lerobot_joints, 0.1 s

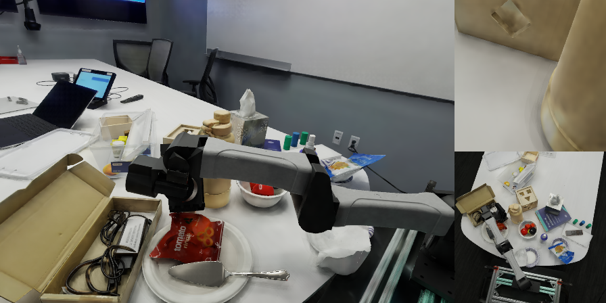R joints 41 181 186 -88 53 74, 476 274 25, 58 -54 -60, -63 -77 9, 27. Camera 74 569 429, 62 -65 -44, -70 -71 7
{"j1.pos": 41.3, "j2.pos": 181.3, "j3.pos": 186.4, "j4.pos": -87.6, "j5.pos": 52.6, "j6.pos": 74.2, "grip.pos": 36}

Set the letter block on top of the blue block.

{"j1.pos": 44.2, "j2.pos": 178.0, "j3.pos": 184.1, "j4.pos": -85.3, "j5.pos": 60.5, "j6.pos": 74.6, "grip.pos": 25}
